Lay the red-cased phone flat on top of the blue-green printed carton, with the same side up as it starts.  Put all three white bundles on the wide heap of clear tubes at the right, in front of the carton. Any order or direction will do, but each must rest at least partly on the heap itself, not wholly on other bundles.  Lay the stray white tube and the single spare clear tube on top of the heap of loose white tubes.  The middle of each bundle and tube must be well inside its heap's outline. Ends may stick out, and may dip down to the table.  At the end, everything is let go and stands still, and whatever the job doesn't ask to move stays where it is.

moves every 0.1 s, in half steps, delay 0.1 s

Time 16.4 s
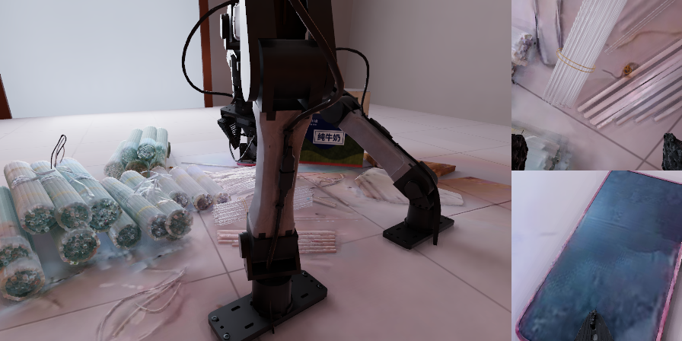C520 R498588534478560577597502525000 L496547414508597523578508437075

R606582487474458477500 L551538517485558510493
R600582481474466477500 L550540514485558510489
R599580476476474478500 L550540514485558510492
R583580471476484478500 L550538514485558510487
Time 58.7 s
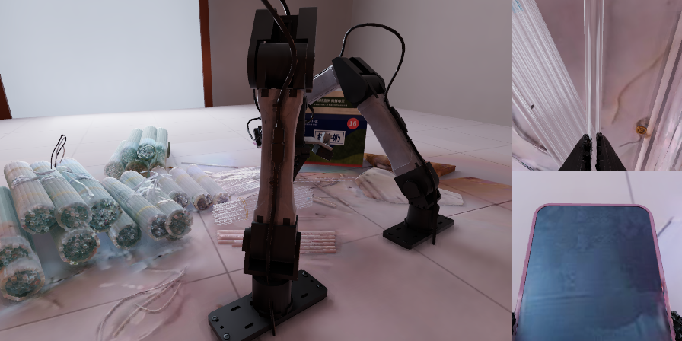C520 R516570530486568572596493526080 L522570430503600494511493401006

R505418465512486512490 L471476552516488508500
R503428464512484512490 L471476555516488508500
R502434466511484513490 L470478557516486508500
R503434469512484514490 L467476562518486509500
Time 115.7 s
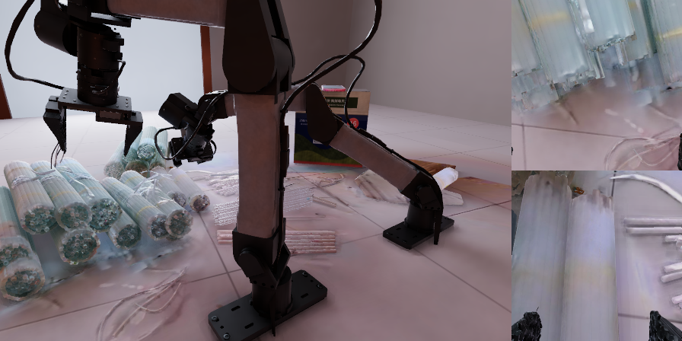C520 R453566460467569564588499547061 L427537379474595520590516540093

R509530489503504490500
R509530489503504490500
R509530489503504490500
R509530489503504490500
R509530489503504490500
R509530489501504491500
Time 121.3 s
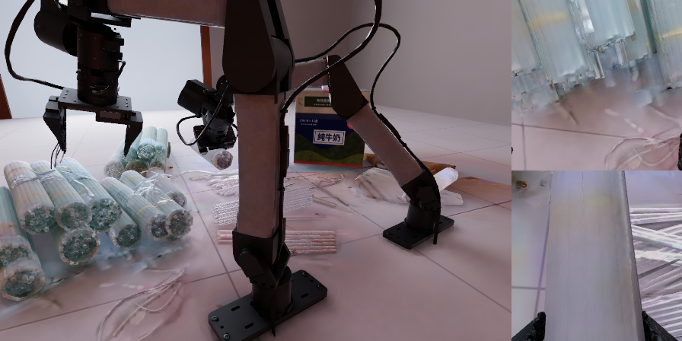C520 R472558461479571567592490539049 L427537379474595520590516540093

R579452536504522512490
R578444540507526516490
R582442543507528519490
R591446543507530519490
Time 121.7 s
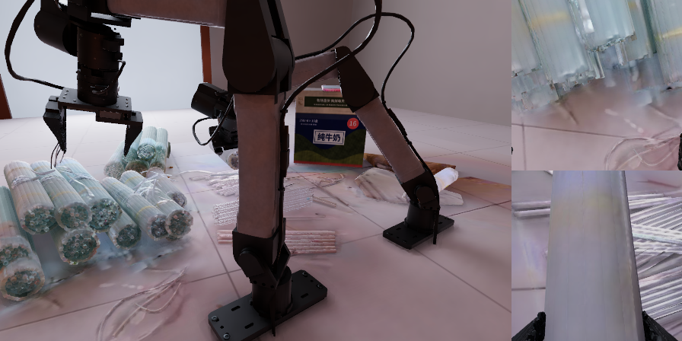C520 R484559465489572569595487529049 L427537379474595520590516540093

R593448543509532517490
R595450541509532517490
R597454537510532515490
R581458528508524514490
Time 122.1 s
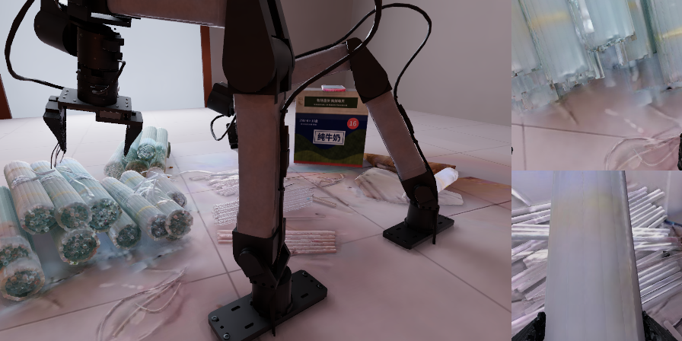C520 R497558470498571570598488515049 L427537379474595520590516540093

R582460526509526512490
R588462525509526512490
R601466526510530511490
R587464522508526510490
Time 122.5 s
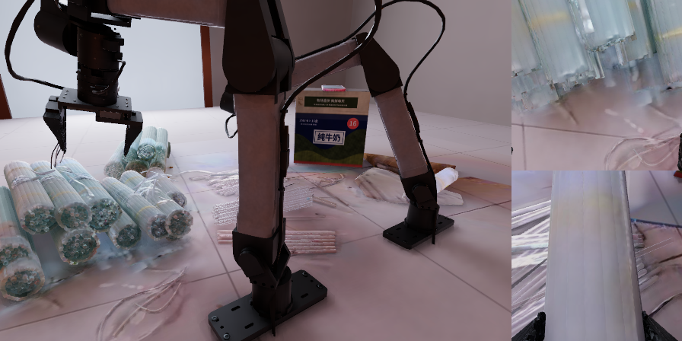C520 R508558472506570571599489503049 L427537379474595520590516540093

R588464521508526510490
R596468516508528507490
R613474515506530506490
R595472513506526506490
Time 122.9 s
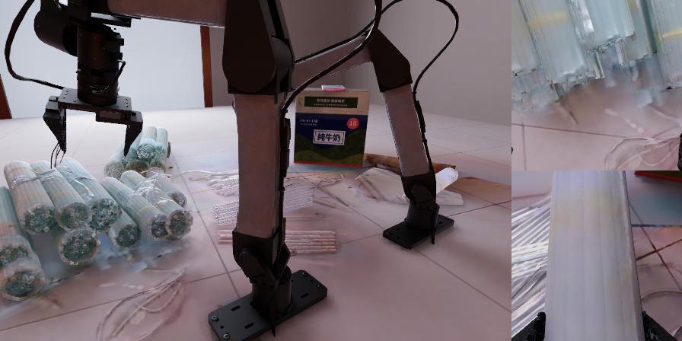C520 R518557475513569571599492490049 L427537379474595520590516540093

R598474508507526504490
R603476504507528504490
R617480503506530501490
R601478503506526501490
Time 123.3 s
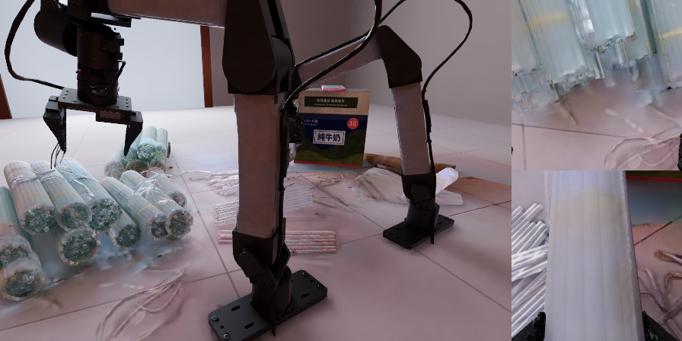C520 R530558476521569570597493478049 L427537379474595520590516540093

R600478500506526501490
R603482492506526501490
R618484490505530499490
R601482491505526499490
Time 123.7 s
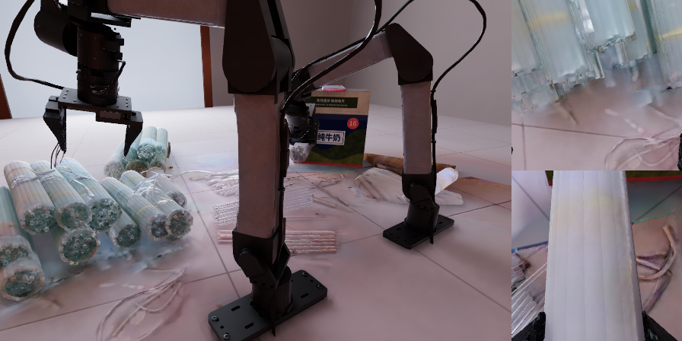C520 R542558477529568567594494466049 L427537379474595520590516540093

R601482488505526499490
R605486482504526498490
R621490478504530498490
R601486479504524498490
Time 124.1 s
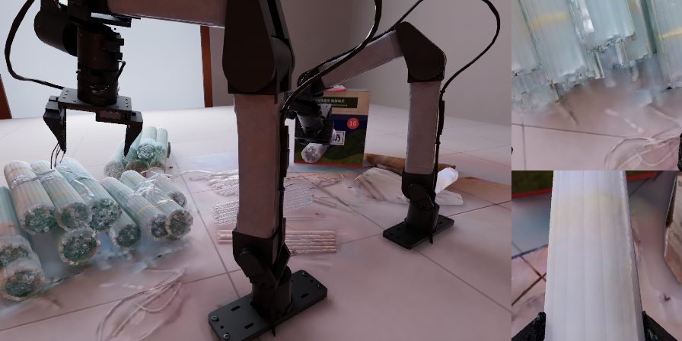C520 R553558476537568563588495454048 L427537379474595520590516540094

R602486475504524498490
R602488471505526496490
R617492465503530495490
R599490469503524495490
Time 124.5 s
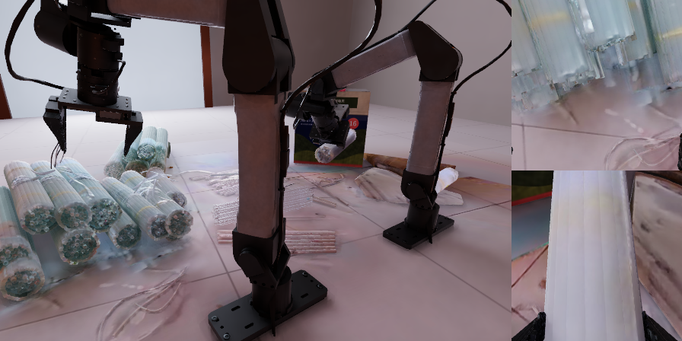C520 R565558474544567559582496443048 L427537379474595520590516540094

R597492463503524495490
R600494458501524494490
R613496452501528494490
R597494456501524494490
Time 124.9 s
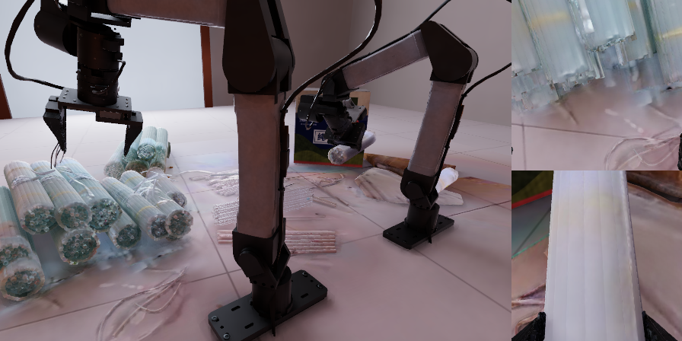C520 R576559470551567554574497433048 L427537379474595520590516540094

R593496451501522494490
R595500448500524493490
R607504439500526493490
R589500449499522495490
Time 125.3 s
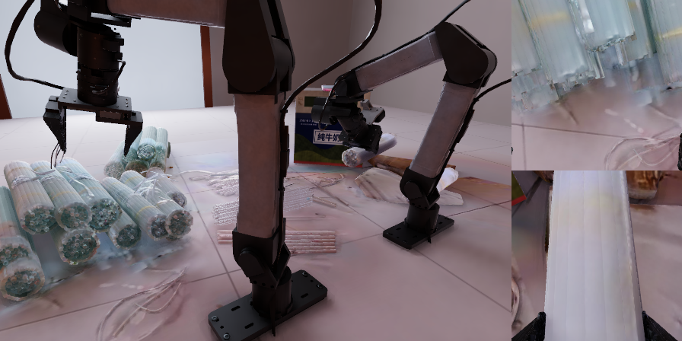C520 R587559465557567548566498425048 L427537379474595520590516540094

R578520452499518495490
R570542454497516493490
R567556454497516493490
R549562469502512497490
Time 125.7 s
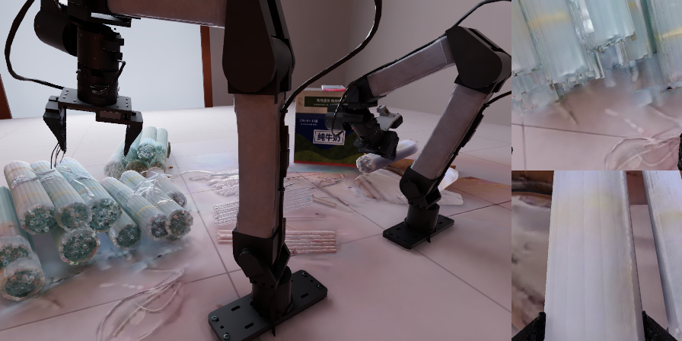C520 R597564459563566540558494419048 L427537379474595520590516540094

R531560484507508500490
R522556490508506502490
R516550496508504502490
R514544497506504501490
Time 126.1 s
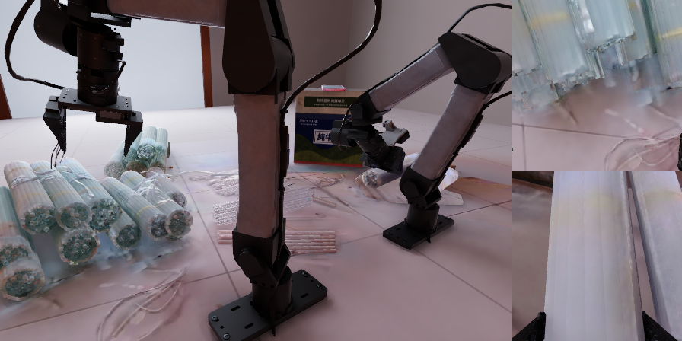C520 R600573456565566538555494417048 L427537379474595520590516540094

R512540496
R513534494
R514528492
R515520490
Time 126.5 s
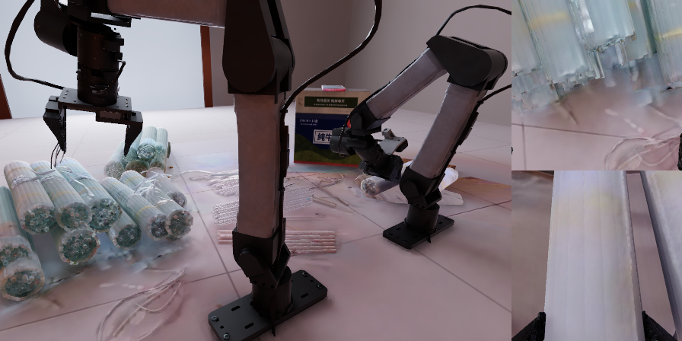C520 R600579457564566538555495416048 L427537379474595520590516540094

R516518489
R516520489
R517522487
R517522487
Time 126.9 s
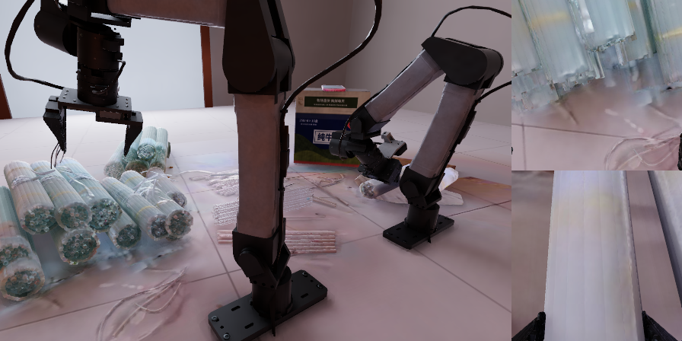C520 R600581457564566539555496416049 L427537379474595520590516540094

R517516487
R518510485
R518506485
R518506485
